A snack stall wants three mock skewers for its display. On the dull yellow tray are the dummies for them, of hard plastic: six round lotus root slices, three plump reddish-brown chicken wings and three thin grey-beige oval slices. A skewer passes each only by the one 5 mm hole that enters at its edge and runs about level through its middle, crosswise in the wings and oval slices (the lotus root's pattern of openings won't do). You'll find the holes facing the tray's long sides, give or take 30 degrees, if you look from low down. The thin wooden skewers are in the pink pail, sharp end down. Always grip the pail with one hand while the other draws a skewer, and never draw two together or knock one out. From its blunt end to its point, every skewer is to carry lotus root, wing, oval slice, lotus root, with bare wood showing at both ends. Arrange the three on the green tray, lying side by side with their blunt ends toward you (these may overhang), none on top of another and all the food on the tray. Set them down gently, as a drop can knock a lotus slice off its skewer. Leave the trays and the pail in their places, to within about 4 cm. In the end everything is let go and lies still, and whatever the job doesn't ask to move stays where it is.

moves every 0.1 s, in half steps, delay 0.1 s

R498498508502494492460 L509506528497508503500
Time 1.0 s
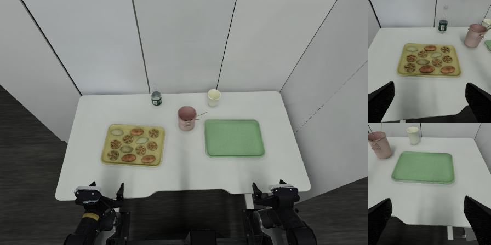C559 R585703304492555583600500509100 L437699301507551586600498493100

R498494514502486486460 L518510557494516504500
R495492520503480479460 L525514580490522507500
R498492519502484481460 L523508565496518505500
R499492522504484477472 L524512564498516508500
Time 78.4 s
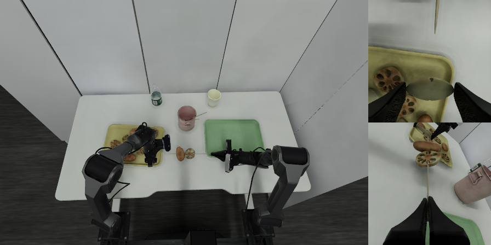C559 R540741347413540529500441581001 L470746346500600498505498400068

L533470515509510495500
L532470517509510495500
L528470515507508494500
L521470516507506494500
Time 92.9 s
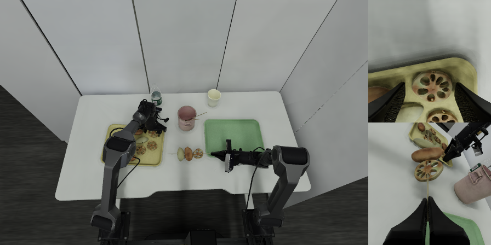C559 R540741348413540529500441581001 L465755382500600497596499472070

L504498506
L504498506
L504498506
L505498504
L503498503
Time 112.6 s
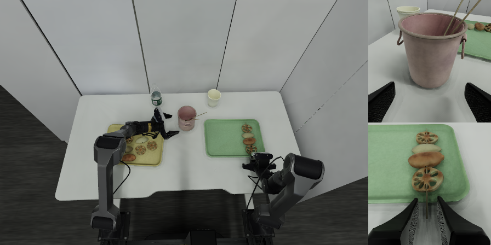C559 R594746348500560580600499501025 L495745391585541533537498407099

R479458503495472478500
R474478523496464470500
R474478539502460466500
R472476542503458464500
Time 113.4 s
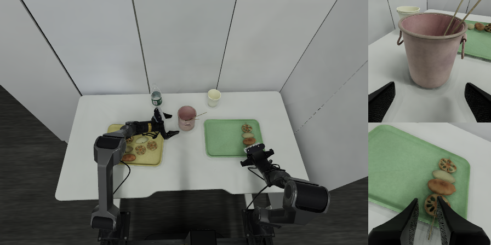C559 R585738355488563577588471537025 L495745391585541533537498407099

R466474535506460463500
R464474534507460461500
R464474534507460461500
R464472532507462461500
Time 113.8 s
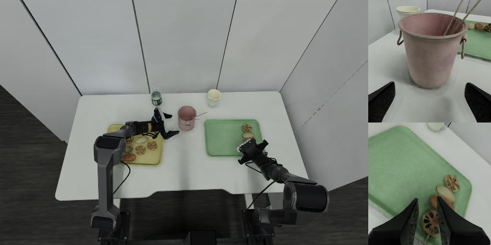C559 R579735359483563576571454554025 L495745391585541533537498407099

R463472529507462461500
R463472527507464461500
R462470526507464461500
R462468526507464461500
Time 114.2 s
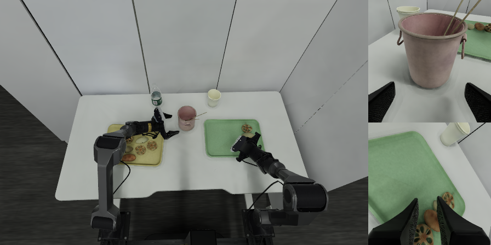C559 R572732363481565574548441565025 L495745391585541533537498407099

R462468526508464459500
R461466524509464460500
R459466523509464460500
R460466521509466460500
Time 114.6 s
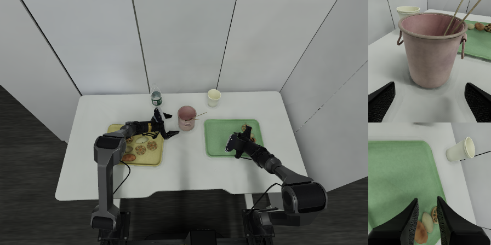C559 R565728367479566572521431570025 L495745391585541533537498407099

R460464521510466458500
R459464518512466459500
R459464518512468459500
R457464518512468459500
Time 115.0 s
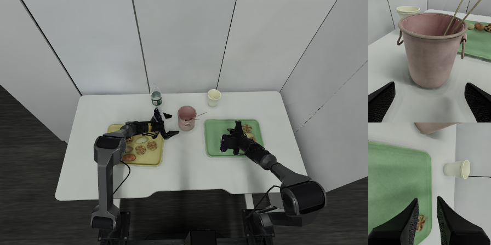C559 R558723369479567571492426567025 L495745391585541533537498407099

R458464516512468459500
R456466515512468459500
R455468512510470458500
R453468511511472461500
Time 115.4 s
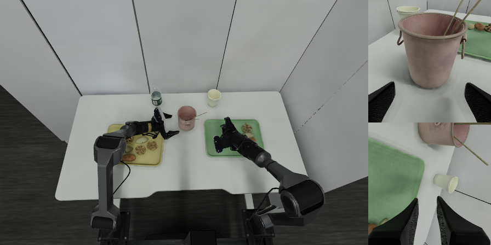C559 R550717371479566572463426557025 L495745391585541533537498407099

R452468509512472459500
R450468508512472459500
R450466508515472458500
R448464507515472458500
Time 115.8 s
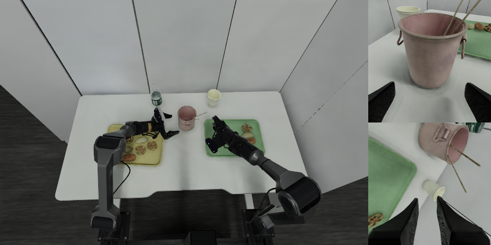C559 R541712371480565573441433544025 L495745391585541533537498407099

R449464505515472457500
R452468504516474459500
R457472502514478465500
R465476504513482471500
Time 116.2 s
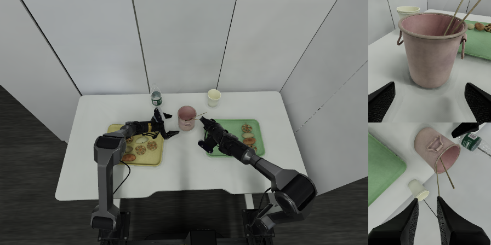C559 R532707371481564575422444528025 L495745391585541533537498407099

R480484506509490480500
R484486506508492482500
R485486504507494484500
R483486503507494485500
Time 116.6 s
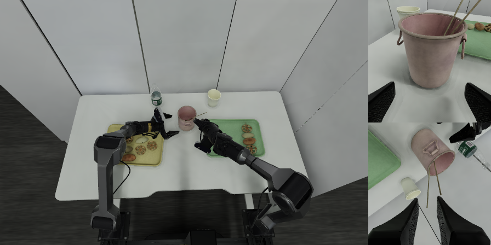C559 R528705371482562576416450521025 L495745391585541533537498407099

R485486504507494485500
R487486505507494485500
R487486505507494485500
R487486505507494485500
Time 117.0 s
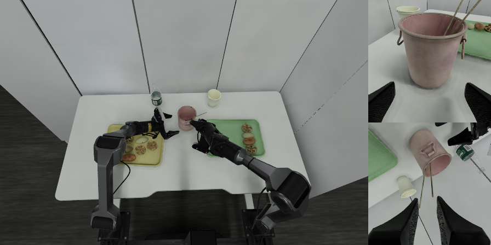C559 R525704370482562577412455516025 L495745391585541533537498407099

R491490505505496489500
R498492505503498493500
R501492507
R501492507
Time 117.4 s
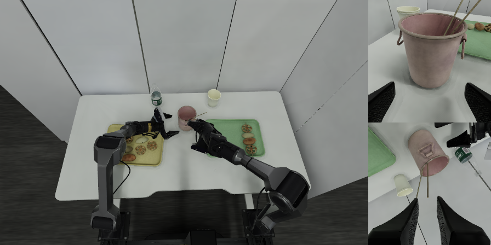C559 R524704370482561577410458513025 L495745391585541533537498407099

R501494507
R501494507
R502496505
R501498503
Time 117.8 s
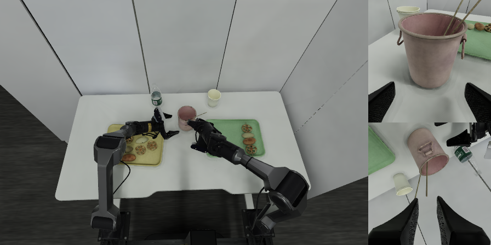C559 R524703371483561577410458513025 L495745391585541533537498407099

hold
hold
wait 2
R496516518 L524502509
R494530532502500501500 L544506518
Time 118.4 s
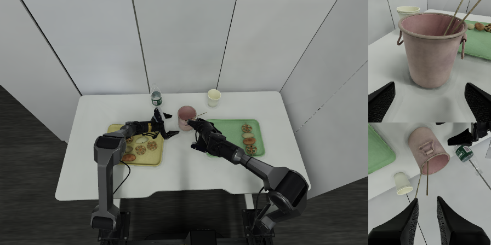C559 R524703371484561577410459513025 L496745391585541533537499407099

R491528529 L544508518
R493520525 L541508516
R495512520 L534508518
R496508518 L531506519
